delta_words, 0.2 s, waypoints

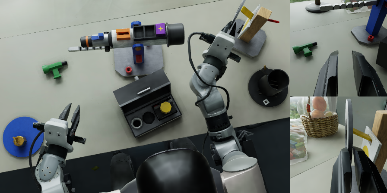R 227 798 358, 47 1 88, 88 -1 -47, 5. L -182 817 140, 23 25 94, 97 0 -24, 16. Camera 933, 0 98 20, 100 0 0

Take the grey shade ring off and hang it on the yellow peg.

R right 11 down 10 near 5 tipaway 1 tipleft 1 close 5 L near 1 tipaway 0 open 1
